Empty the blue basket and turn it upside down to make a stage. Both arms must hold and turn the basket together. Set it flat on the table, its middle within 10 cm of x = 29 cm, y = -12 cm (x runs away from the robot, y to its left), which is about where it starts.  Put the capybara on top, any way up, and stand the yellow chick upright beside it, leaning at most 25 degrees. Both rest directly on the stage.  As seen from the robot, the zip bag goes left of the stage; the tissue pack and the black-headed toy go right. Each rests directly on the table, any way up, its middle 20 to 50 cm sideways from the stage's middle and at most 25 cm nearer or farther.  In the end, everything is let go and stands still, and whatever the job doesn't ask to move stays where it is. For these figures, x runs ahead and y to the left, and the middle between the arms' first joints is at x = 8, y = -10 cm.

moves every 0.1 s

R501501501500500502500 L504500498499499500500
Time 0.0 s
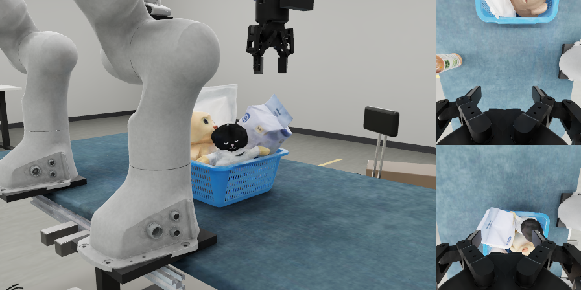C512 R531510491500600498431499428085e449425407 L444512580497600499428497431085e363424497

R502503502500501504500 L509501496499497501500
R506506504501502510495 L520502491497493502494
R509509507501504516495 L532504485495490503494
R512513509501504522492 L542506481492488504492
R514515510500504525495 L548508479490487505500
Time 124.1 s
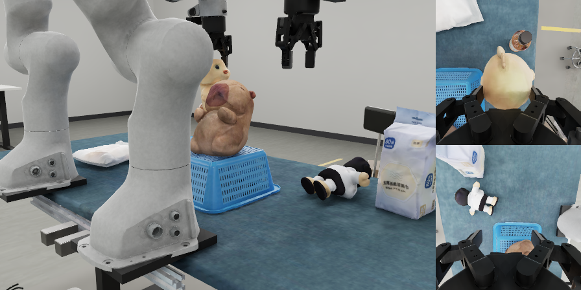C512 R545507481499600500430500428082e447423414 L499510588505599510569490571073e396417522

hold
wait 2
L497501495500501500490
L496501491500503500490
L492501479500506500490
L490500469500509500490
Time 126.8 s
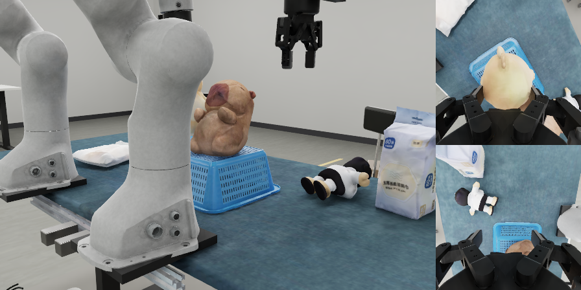C512 R545507481499600500430500428082e447423414 L478513532510599503597490521072e359426496

L499509490
L500508491
L502508494
L503509496501501498490
L505510498501501497490
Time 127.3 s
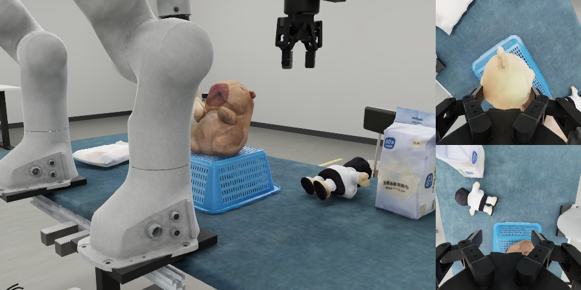C512 R545507481499600500430500428082e447423414 L476516529509600502598491519072e358426496

L506507499501501497490
L506505499502501497490
L507503499502501498490
L507503499502501498490
L507503499
L507503499
L507503499
L507503499
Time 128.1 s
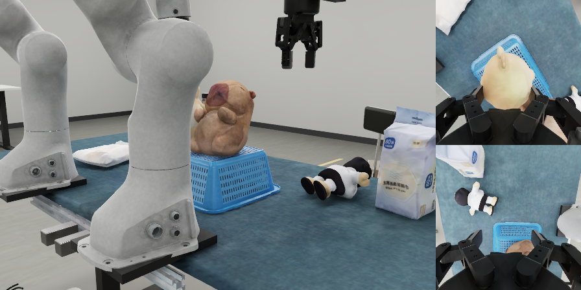C512 R545507481499600500430500428082e447423414 L476517529510600502598490518072e358426496

L506503499
L504503499
L502502500
L501502500
L501502501
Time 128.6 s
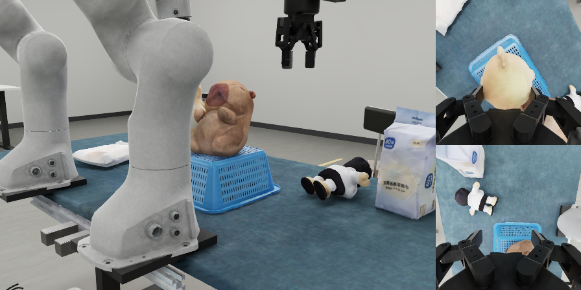C512 R545507481499600500430500428082e447423414 L477517529511599503598488517072e358426496

hold
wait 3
L501501500500499500514
L501501500500499500513
L501500500500499500513
L500500500500499500507
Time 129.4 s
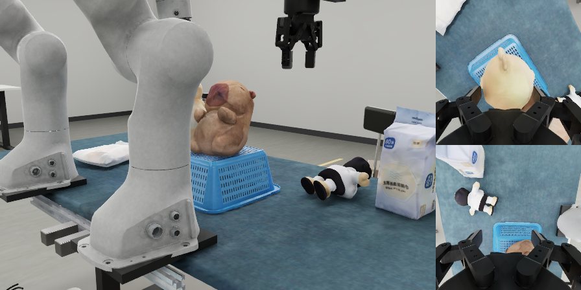C512 R545507481499600500430500428082e447423414 L478518529511599503598488517085e358426496

hold
hold
hold
hold
hold
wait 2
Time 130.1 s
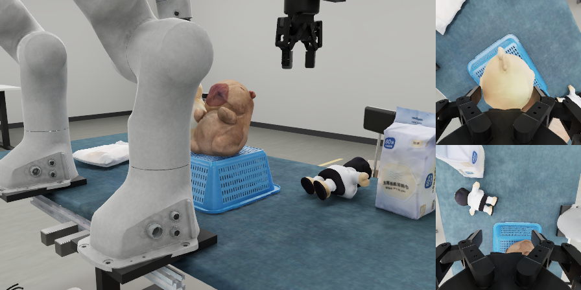C512 R545507481499600500430500428082e447423414 L478518529511599503598488518085e358426496

L498494500
L498490500
L497479500
L495469500
L493457499
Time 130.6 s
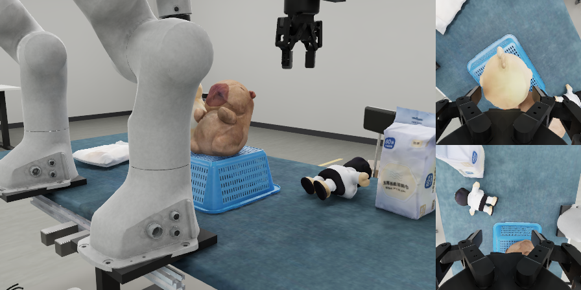C512 R545507481499600500430500428082e447423414 L478514529512599503597487518085e357426496

L492448499
L493440499
L494436499
L495445499
L496455500
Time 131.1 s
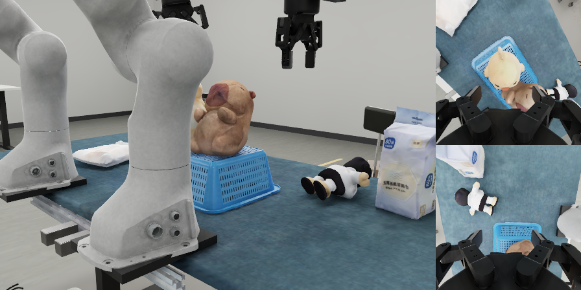C512 R545507480500600500430500428082e447423414 L478494527514599503597486518085e353429495

L496473502500500503500
L495485503500500504500e506499495
L495493504500500504500e506499495
L495496505500499504500
L496496504500500503500
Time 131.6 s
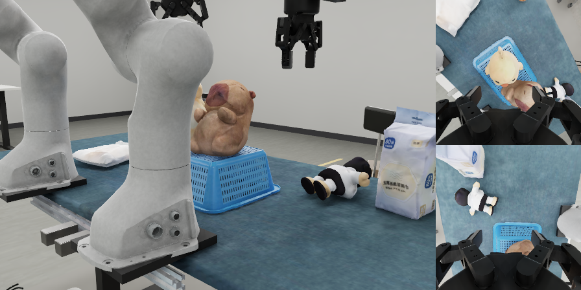C512 R545507480500600500430500428082e447423414 L478490527514599503597486518085e353429494

L496496503500500503500
L496496503500500503500
L496496503500500503500
L496496503500500503500
L496496503500500503500
L498496503
L499497502
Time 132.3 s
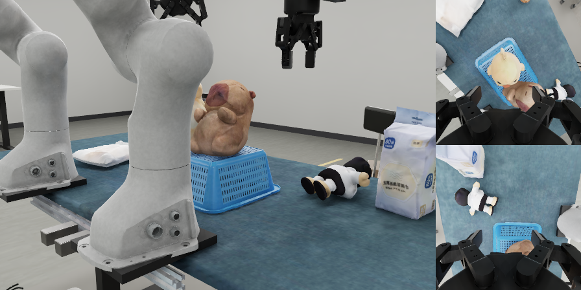C512 R545507480500600500430500428082e447423414 L477489528512599503597488520085e353429494

L500498501
hold
hold
hold
hold
hold
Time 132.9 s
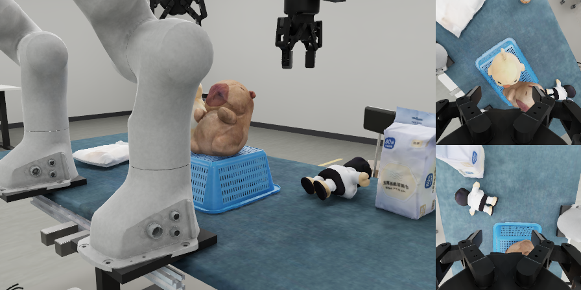C512 R545507480500600500430500428082e447423414 L476489528511599503597488519085e353429493

hold
hold
hold
hold
hold
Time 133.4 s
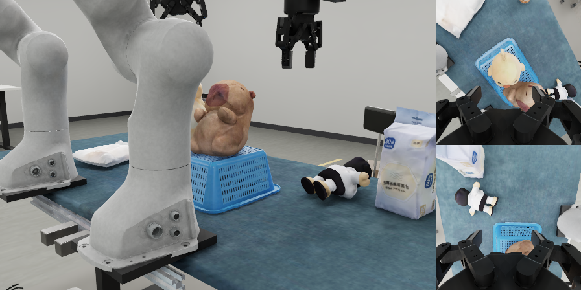C512 R545507480500600500430500428082e447423414 L477489528511599503598489518085e354429493

hold
hold
hold
hold
hold
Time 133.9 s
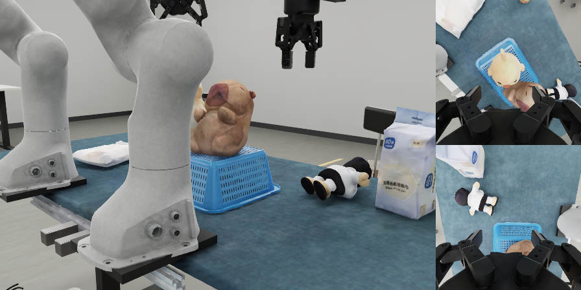C512 R545507480500600500430500428082e447423414 L477489528511599503598489518085e354429493

done
